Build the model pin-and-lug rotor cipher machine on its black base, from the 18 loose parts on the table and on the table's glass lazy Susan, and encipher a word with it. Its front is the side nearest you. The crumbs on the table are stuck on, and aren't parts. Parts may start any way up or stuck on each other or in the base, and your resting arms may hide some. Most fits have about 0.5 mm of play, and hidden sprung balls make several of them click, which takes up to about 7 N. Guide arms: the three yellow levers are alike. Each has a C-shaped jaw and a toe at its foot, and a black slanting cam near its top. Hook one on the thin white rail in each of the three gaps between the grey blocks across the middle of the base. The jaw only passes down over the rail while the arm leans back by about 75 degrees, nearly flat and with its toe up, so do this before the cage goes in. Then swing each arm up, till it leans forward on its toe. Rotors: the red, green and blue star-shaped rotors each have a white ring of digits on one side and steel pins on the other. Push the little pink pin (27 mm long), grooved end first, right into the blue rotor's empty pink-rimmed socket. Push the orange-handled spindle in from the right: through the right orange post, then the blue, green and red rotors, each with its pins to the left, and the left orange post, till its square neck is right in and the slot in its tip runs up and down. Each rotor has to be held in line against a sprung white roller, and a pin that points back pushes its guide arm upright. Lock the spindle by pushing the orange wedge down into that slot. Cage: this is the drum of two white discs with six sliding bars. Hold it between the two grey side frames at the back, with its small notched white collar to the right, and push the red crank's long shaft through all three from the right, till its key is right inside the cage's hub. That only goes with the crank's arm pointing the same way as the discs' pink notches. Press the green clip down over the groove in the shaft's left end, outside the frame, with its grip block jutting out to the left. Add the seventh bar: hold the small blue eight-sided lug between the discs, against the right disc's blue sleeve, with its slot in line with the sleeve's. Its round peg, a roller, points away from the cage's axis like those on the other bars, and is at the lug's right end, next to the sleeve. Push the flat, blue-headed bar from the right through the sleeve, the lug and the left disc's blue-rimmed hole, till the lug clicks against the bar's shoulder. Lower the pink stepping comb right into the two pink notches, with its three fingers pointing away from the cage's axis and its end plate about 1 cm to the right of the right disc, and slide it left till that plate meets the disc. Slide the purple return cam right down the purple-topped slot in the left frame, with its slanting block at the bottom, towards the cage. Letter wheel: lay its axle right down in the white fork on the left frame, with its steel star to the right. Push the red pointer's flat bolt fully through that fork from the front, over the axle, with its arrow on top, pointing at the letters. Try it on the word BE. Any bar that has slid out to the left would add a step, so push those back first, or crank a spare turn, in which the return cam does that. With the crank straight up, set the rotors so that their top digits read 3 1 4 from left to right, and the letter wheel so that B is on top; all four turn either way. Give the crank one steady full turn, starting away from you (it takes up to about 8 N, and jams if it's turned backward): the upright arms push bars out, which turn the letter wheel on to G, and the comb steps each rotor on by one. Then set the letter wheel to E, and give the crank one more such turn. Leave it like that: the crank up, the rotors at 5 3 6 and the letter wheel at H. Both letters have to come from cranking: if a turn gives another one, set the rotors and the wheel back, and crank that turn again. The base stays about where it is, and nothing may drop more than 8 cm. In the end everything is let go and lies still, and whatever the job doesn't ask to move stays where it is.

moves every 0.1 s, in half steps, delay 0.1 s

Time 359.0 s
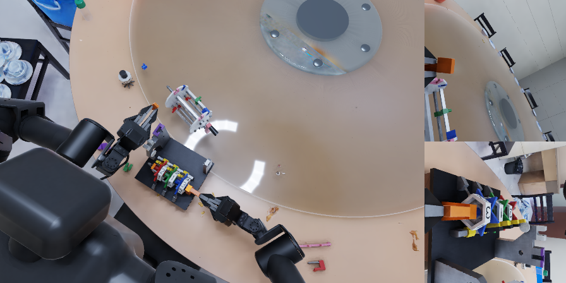C573 R495731273422543546550499586000e552649192 L456692338544521587573548452009e353677316

R490496503
R490496503
R490496503
R490496503
R490496503
R490496503
R490496503
R490496503
R490494503
R490494503
R490496503
R490494503
R490494503
R497496499
R504498495500500500500
R520492487
